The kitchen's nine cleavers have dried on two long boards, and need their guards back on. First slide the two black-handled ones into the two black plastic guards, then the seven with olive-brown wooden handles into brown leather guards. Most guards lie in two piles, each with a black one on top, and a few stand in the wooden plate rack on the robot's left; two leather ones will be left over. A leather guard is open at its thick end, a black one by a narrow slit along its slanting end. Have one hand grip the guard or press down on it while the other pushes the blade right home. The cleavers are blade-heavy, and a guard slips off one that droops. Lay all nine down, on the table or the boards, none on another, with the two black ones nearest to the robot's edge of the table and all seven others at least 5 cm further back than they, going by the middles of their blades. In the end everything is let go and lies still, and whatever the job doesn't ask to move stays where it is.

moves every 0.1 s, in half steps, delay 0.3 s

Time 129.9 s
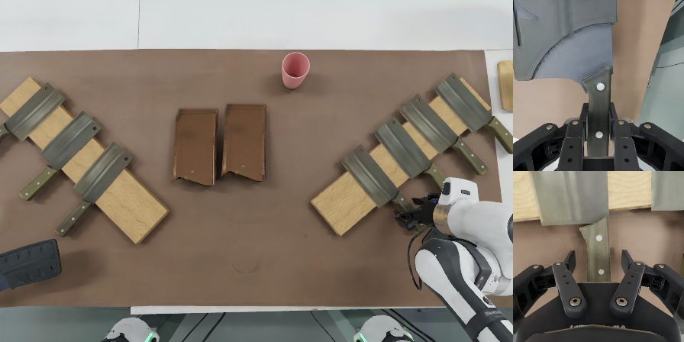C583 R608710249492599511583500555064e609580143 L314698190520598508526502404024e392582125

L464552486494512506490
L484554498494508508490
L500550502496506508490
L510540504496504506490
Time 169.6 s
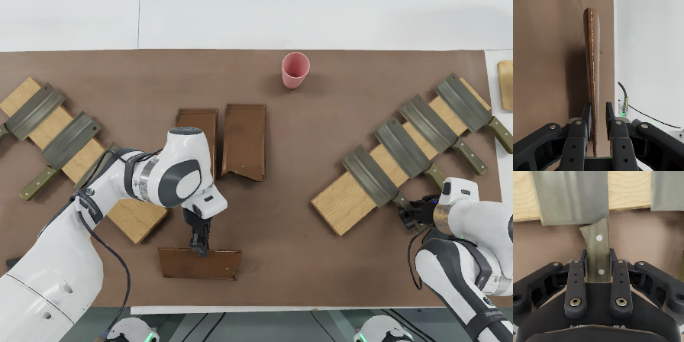C583 R608710249492599511583500555031e609580143 L463696217501560420495420441027e409595184

L494510504
L494508504
L494506502
L492504500
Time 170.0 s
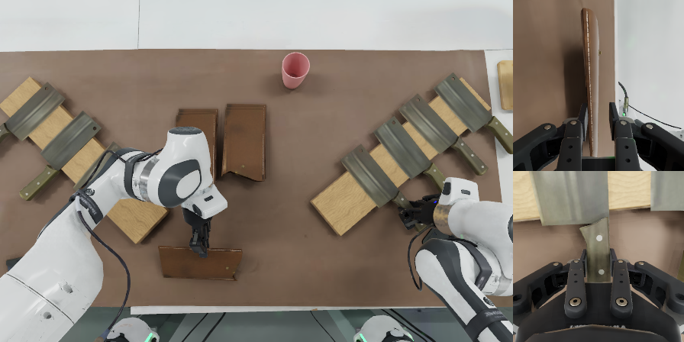C583 R608710249492599511583500555031e609580143 L463697217501560420495420440027e409595184

L492504500
L492504500502502502518
L492504500502502502518
L492504500502502502516
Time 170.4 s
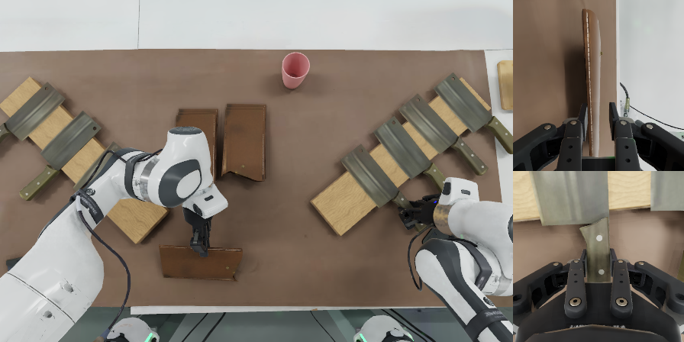C583 R608710249492599511583500555031e609580143 L464697217502560420495420440027e409595184

L492504500
L492504500
L492502500
L494502498
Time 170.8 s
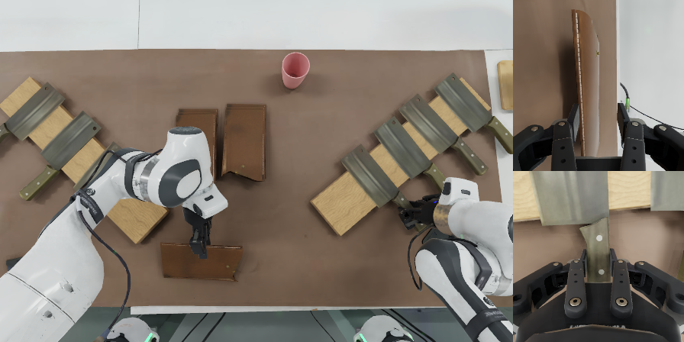C583 R608710249492599511583500555031e609580143 L464697217502560420495420440044e409595184

L496500498
L496500498
L496500498
L496500498
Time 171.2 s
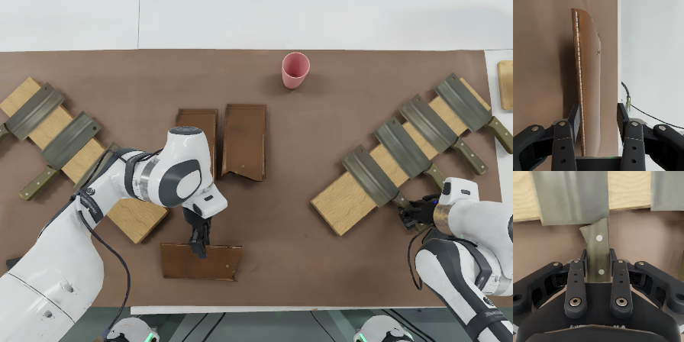C583 R608710249492599511583500555031e609580143 L463698218501561420496421439044e409595184

L496500498500502500516
L498500498500502500516
L498500498500500500515
hold
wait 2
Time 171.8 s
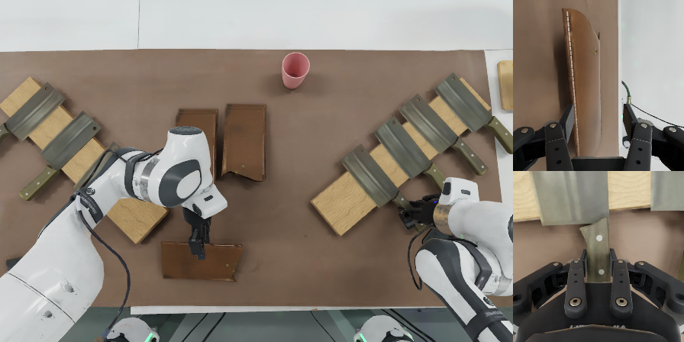C583 R608710249492599511583500555031e609580143 L463698218500561421495421439060e409595184

hold
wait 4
L500498498500500500511
L500498500500500500511
L500498500500500500510
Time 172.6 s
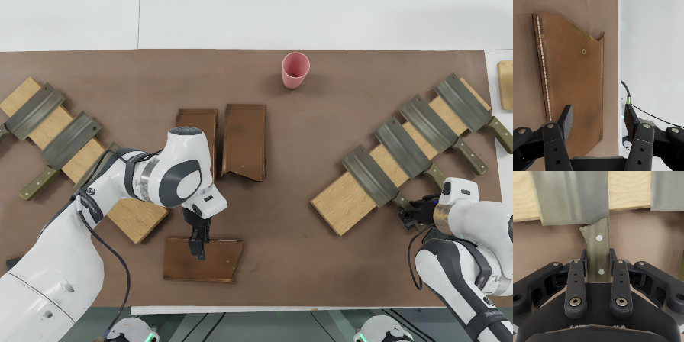C583 R608710249492599511583500555031e609580143 L463698218500561420495421439060e409595184

hold
hold
hold
hold
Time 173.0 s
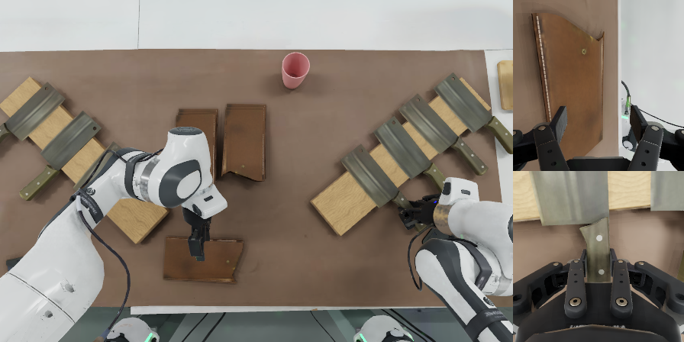C583 R608710249492599511583500555031e609580143 L462698218500561421496421439071e409596185

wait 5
L500504504
L500510508
L500514516
L500518524
L502518536
L505516548
L505512556
L505508558
L501486554502500498500
L499468548506498498500
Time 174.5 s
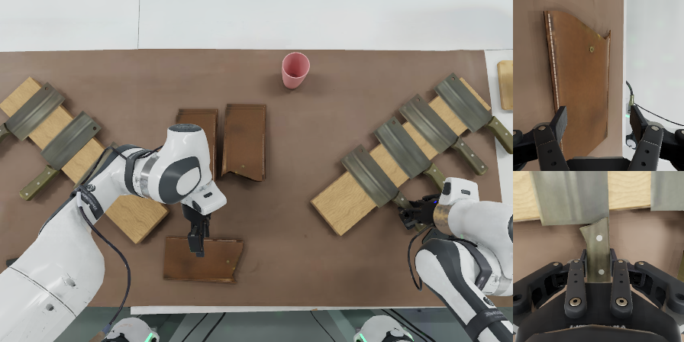C583 R608710249492599511583500555031e609580143 L462700222501562421496422438070e409597187

L488446532516496496500
L480430516524496494500
L470440486536492492460
L463458458546490487460
